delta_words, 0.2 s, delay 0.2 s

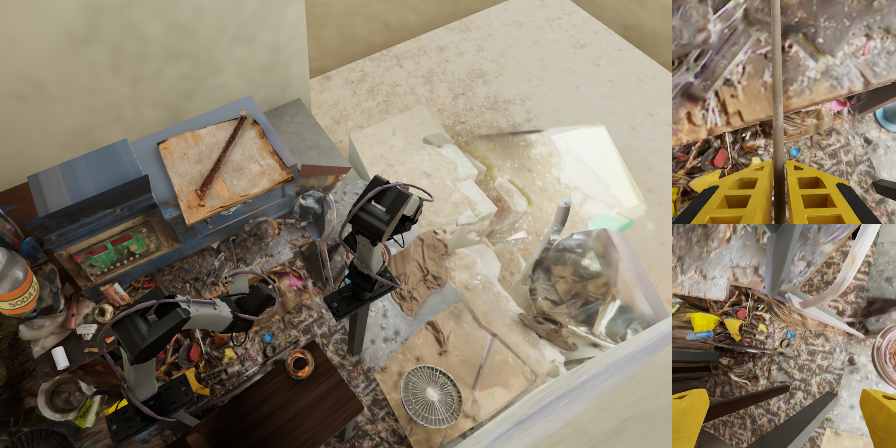R 57 1191 662, -69 71 12, 60 46 66, 94. L -274 1238 501, -22 72 66, 96 5 27, 7. Camera 1256, 0 86 51, 100 0 0

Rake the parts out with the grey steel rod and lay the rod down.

R right 0 tipaway 0 L left 9 up 1 away 36 tipnear 2 cw 2 tipleft 1 close 7
